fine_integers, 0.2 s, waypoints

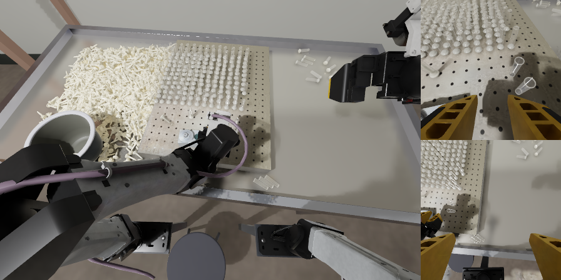R 275 -279 367, 50 -1 -86, -2 -100 0, 94. L 317 -17 119, 80 -21 -56, -24 -97 2, 36. Camera 54 2 608, 43 2 -90, 2 -100 -1
27536,-27879,36656,30306,-243,8194,9397,31724,-1686,11933,26518,-3129,13968,3581

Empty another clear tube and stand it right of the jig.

27535,-27879,36656,30304,-258,8215,9400,34202,16,14112,27029,-635,12173,3642
